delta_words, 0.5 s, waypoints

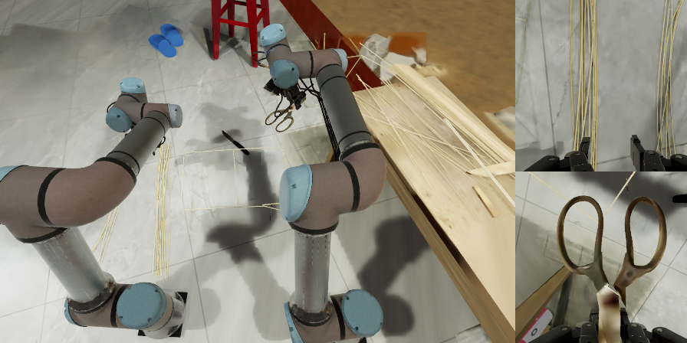R 150 712 796, 35 93 8, -63 17 76, 24. L -454 875 687, -14 98 -13, -97 -16 -16, 45. Camera 1043, 0 83 56, 100 0 0

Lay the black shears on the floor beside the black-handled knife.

R left 59 down 222 away 108 tipnear 2 tipleft 8 close 24 L right 0 tipaway 0 close 1
